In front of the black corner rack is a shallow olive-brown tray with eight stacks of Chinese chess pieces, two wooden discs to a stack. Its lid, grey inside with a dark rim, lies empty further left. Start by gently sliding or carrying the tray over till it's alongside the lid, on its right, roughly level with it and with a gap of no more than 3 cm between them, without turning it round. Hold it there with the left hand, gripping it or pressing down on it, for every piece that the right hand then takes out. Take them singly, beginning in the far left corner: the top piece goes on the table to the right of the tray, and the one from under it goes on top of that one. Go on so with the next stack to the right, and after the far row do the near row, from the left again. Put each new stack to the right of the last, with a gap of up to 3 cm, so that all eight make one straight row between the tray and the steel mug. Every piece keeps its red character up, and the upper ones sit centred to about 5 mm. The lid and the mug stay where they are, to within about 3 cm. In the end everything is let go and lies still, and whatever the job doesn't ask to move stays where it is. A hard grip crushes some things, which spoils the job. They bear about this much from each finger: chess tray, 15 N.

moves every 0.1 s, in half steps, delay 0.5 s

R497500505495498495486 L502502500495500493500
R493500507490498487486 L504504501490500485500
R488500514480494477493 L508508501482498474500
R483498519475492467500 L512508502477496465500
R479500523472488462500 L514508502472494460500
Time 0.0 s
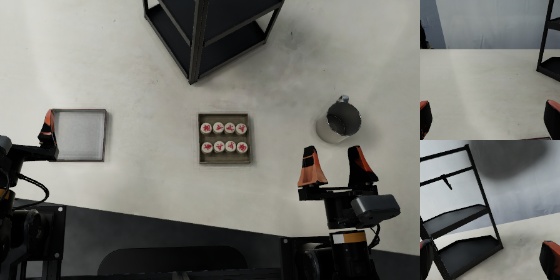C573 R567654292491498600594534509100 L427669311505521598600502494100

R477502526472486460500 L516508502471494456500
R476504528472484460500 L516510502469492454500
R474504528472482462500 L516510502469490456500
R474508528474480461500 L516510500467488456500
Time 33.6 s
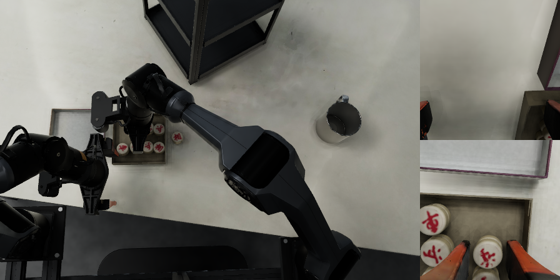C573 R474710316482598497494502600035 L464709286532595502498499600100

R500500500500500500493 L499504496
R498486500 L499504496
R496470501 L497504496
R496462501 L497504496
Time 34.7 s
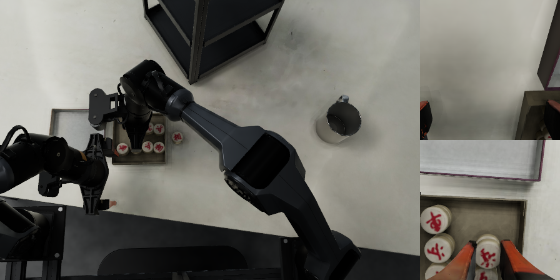C573 R474707316482598497495502600024 L464709286532595502498499600100

R568490494501498506490 L499504496
R560490495 L497504496
R560494495 L497504496
R556498496501498504490 L499504496
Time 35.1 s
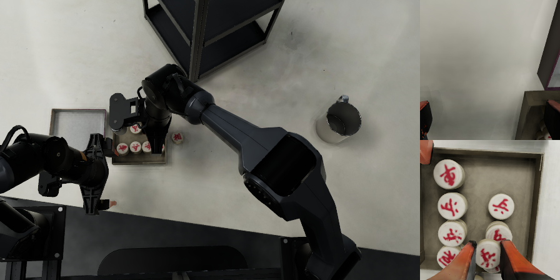C573 R486707314484599496495503600024 L464709286532595502498499600100

R554500496 L497504496
R540498498 L497504496
R526506500 L497504496
R514512502 L499504496
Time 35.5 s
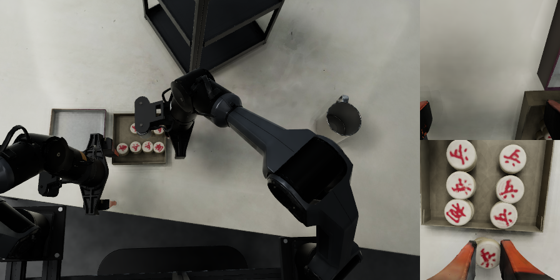C573 R497707313483599496493503600024 L464709286532595502498499600100

R508516503 L499504496
R506514501 L497504496
R504508501 L497504496
R502510502 L497504496
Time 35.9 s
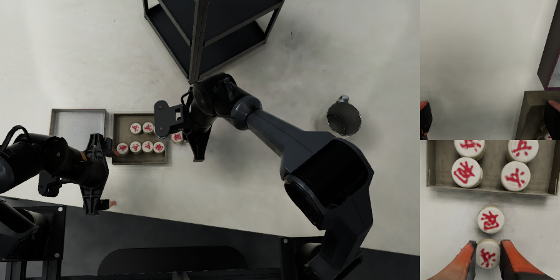C573 R505707311483598495492503600024 L464709286532595502498499600100

R500514502 L499504496
R500518502 L499504496
R502520500 L497504496
R502514500 L497504496
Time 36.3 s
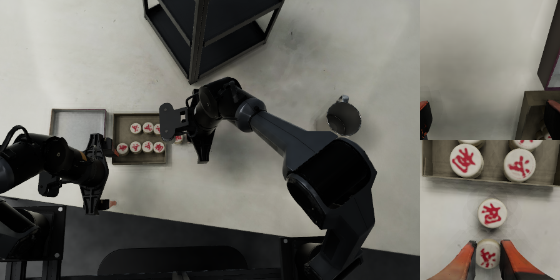C573 R507710311482598496492502600024 L464709286532595502498499600100

R500508500 L497504496
L499504496
L499504496
L497504496
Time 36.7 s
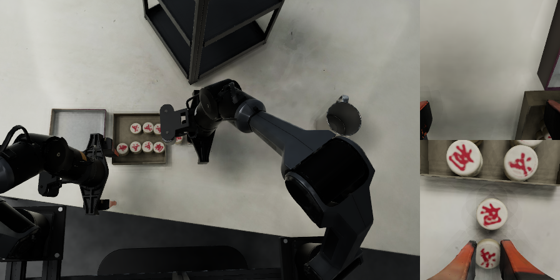C573 R508712311482598497492502600024 L464709286532595502498499600100

L497504496
L497504496
L499504496
L497504496
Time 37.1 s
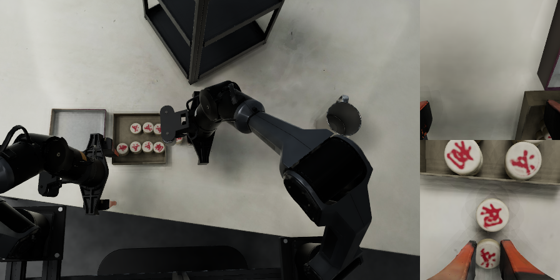C573 R508713311482598497492502600024 L464709286532595502498499600100

L497504496
L499504496
L499504496
L497504496
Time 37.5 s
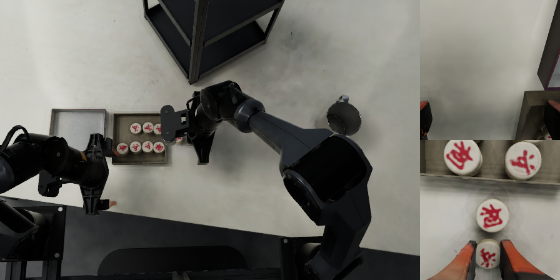C573 R508713311481598496492502600024 L464709286532595502498499600100

R500500500500500500514 L497504496
R500500500500500500513 L497504496
R500500500500500500508 L497504496
L499504496
L499504496
L497504496
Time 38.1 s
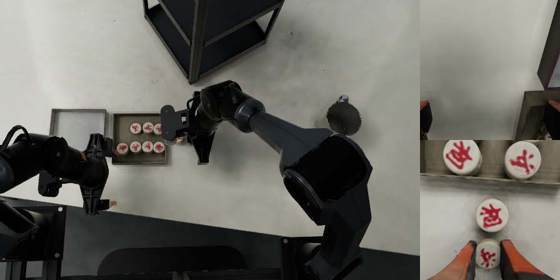C573 R508713311481598496493502600026 L464709286532595502498499600100

R500480500 L497504496
R500460500 L499504496
R488448502 L499504496
R477442505 L497504496
R449456512 L497504496
R429472511 L499504496
R427486509 L497504496
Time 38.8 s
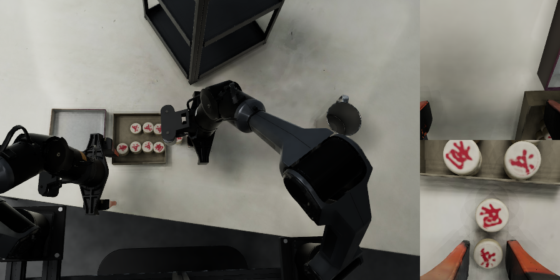C573 R508713311481598496492503600035 L464709286532595502498499600100

R426494505500500498500 L497504496
R422496507 L499504496
R428494509 L497504496
R428496509501502496500 L497504496
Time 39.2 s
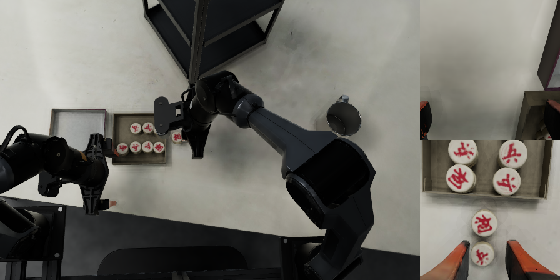C573 R504706313480598496494502600035 L464709286532595502498499600100

R432500508 L499504496
R438500505 L499504496
R454500503 L497504496
R468500503 L497504496
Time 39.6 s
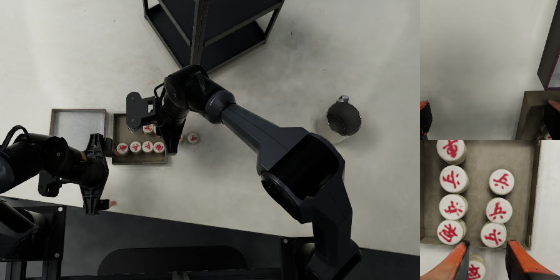C573 R489706315479598497493502600035 L464709286532595502498499600100

R476500504 L499504496
R486508502 L499504496
R494512499 L497504496
R496512499 L497504496
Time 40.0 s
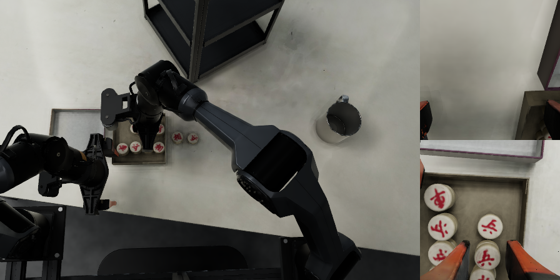C573 R478707316480598497494502600035 L464709286532595502498499600100

R498512498 L497504496
R498514498 L499504496
R498516500 L499504496
R498512500 L497504496
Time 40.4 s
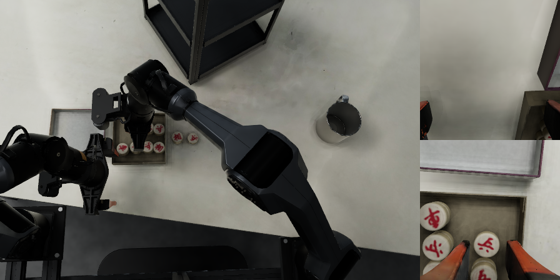C573 R474709317481598496495503600035 L464709286532595502498499600100

R496510501 L497504496
R496508501 L499504496
R496504499 L499504496
L497504496
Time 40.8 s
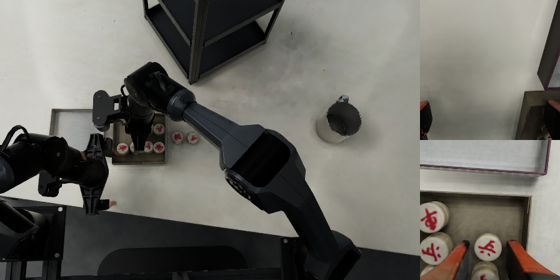C573 R475711317482598496495503600035 L464709286532595502498499600100

L497504496
L499504496
L497504496
L497504496
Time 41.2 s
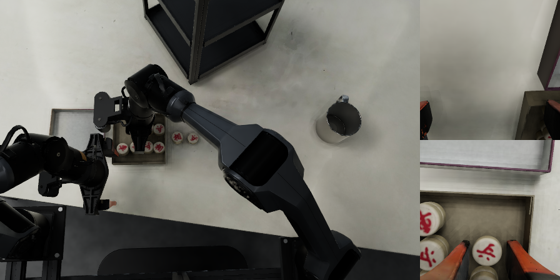C573 R475713317482598496495503600035 L464709286532595502498499600100

L499504496
L499504496
L497504496
L497504496
L499504496
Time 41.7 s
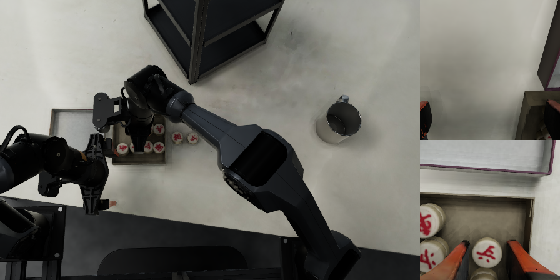C573 R474713317482598496495503600035 L464709286532595502498499600100

L499504496
L497504496
R502500500500500500480 L497504496
R502500500500500500480 L499504496
R502500500500500500491 L499504496
R502500500498500500493 L497504496
R502500500498500500493 L497504496
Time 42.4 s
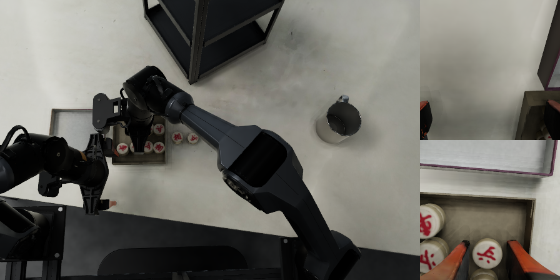C573 R474713317482598497494502600035 L464709286532595502498499600100

R500500500500500500493 L499504496
R498480500 L499504496
R498460500 L497504496
R496446501 L497504496
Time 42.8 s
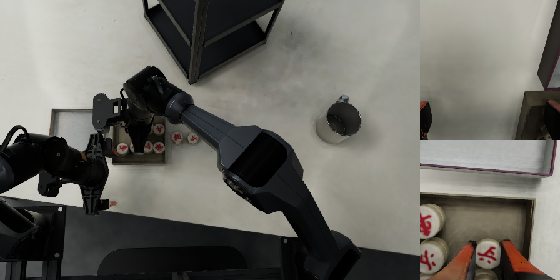C573 R474713317482598497494502600024 L464709286532595502498499600100

R494438503 L499504496
R503456506 L499504496
R515478504 L497504496
R544490500 L497504496
R570496498 L497504496
R573494503 L499504496
R572492506505498505490 L499504496
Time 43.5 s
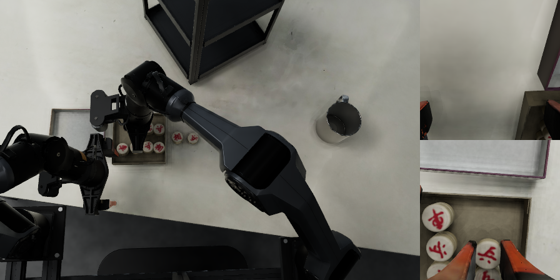C573 R474707316482598496494503600024 L464709286532595502498499600100

R571490502503498506490 L497504496
R569492500503498506490 L497504496
R567494500503498506490 L499504496
R559498501505500505490 L499504496
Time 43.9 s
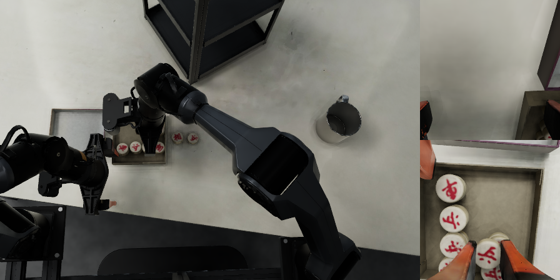C573 R483707314484599495494504600024 L464709286532595502498499600100

R551498503505500505490 L497504496
R541498504505500505490 L497504496
R527496506503500506490 L499504496
R517502508 L499504496
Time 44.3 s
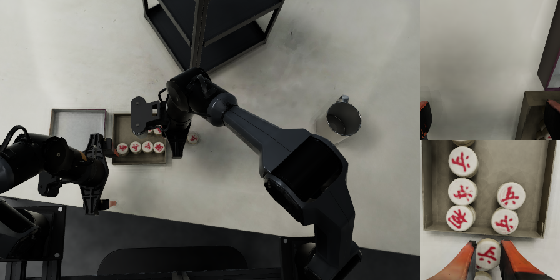C573 R496706312484599495493504600024 L464709286532595502498499600100

R511506508 L497504496
R509508509 L497504496
R505508509 L499504496
R499510510 L499504496
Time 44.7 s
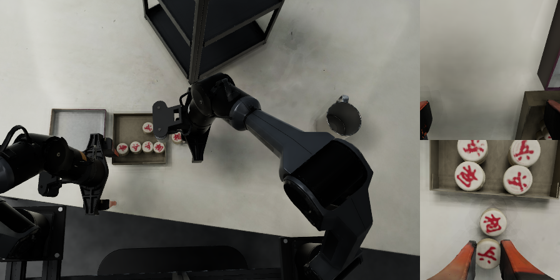C573 R505707311483598495493504600024 L464709286532595502498499600100

R497512508 L497504496
R497514508 L497504496
R497512507 L499504496
R499508506 L499504496
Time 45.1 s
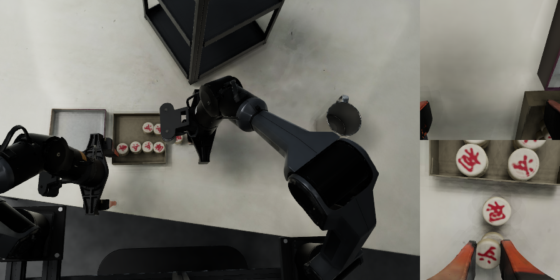C573 R508709310483598495492504600024 L464709286532595502498499600100

R499504506 L497504496
R497504507 L497504496
R497504507 L499504496
R497504507 L499504496
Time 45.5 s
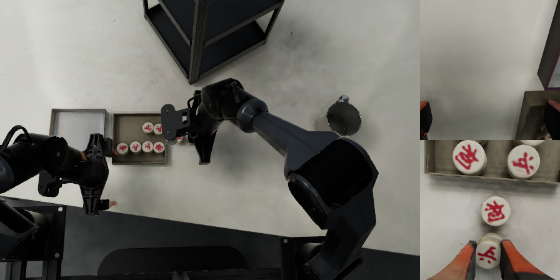C573 R508710311482598496492503600024 L464709286532595502498499600100

R499502506 L497504496
R499500506 L499504496
R501500504 L499504496
L497504496
L497504496
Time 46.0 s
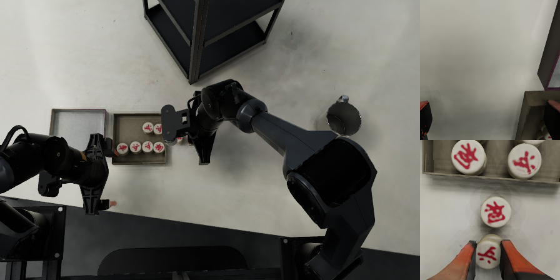C573 R508711311481598496492503600024 L464709286532595502498499600100

L499504496
L499504496
R498500502502500500514 L499504496
R498500502502500500513 L497504496
R500500502500500500508 L497504496
L499504496
L499504496
